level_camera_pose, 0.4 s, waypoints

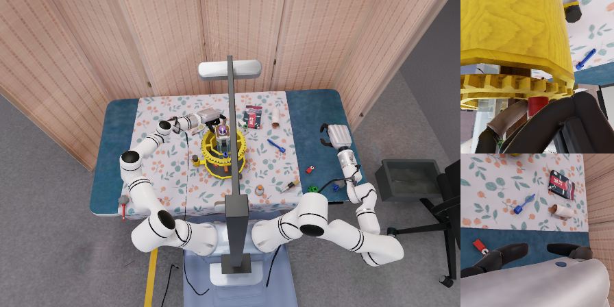R 387 982 618, -50 75 44, -1 -51 86, 24, tips -8 98 118, -22 118 148, -26 82 95, -39 82 75, -57 86 66. L -61 1048 698, 64 64 -42, 57 -3 82, 22, tips 15 95 113, 38 123 139, 39 81 90, 54 82 79, 65 87 60. Camera 1245, -1 88 48, 100 2 0
R597746405450575544499449586024t500500500i500500500m500500500r500500500l500500500 L485762424564564458557497582022t500500500i500500500m500500500r500500500l500500500

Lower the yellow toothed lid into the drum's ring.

R597746405450575544499449586029i500499500 L485765424564564457557498582012i500499500
